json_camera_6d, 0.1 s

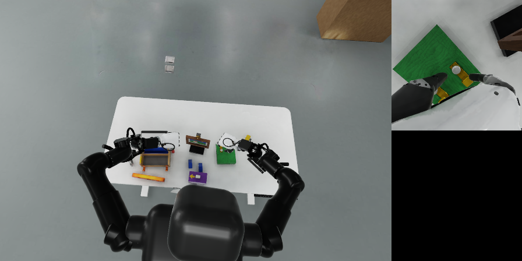R 160 108 1242, -17 48 86, -75 -63 20, 32, tips -19 115 201, -19 172 220, -32 110 174, -53 115 167, -72 125 156. L -140 80 1160, -12 31 94, 99 -6 15, 22, tips 30 114 189, 33 173 200, 39 126 148, 60 131 142, 82 134 135. Camera 1247, 1 -41 -91
{"right": {"position": [0.160, 0.108, 1.242], "rotation": [-0.637, 0.612, -0.469, -0.752, -0.628, 0.201], "gripper": 0.032, "thumb": [-0.019, 0.115, 0.201], "index": [-0.019, 0.172, 0.220], "middle": [-0.032, 0.110, 0.174], "ring": [-0.053, 0.115, 0.167], "little": [-0.072, 0.125, 0.156]}, "left": {"position": [-0.140, 0.080, 1.160], "rotation": [-0.104, -0.949, 0.299, 0.987, -0.061, 0.150], "gripper": 0.022, "thumb": [0.030, 0.114, 0.189], "index": [0.033, 0.173, 0.200], "middle": [0.039, 0.126, 0.148], "ring": [0.060, 0.131, 0.142], "little": [0.082, 0.134, 0.135]}}

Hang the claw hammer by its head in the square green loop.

{"right": {"position": [0.160, 0.108, 1.242], "rotation": [-0.637, 0.612, -0.470, -0.752, -0.628, 0.201], "gripper": 0.038, "thumb": [-0.019, 0.116, 0.201], "index": [-0.019, 0.172, 0.220], "middle": [-0.032, 0.110, 0.174], "ring": [-0.053, 0.115, 0.167], "little": [-0.072, 0.125, 0.156]}, "left": {"position": [-0.141, 0.080, 1.160], "rotation": [-0.104, -0.949, 0.298, 0.987, -0.061, 0.151], "gripper": 0.036, "thumb": [0.030, 0.113, 0.190], "index": [0.033, 0.178, 0.200], "middle": [0.039, 0.126, 0.148], "ring": [0.060, 0.131, 0.142], "little": [0.082, 0.134, 0.135]}}
